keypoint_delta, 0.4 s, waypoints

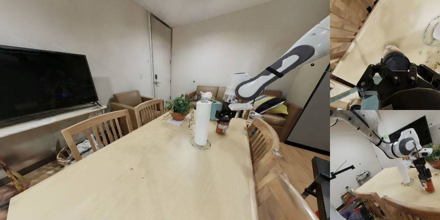R 437 348 615, -2 100 5, -99 -1 -10, 75. Camera 438, 0 37 93, 100 1 0

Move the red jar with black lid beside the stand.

R499498497462499496543501505
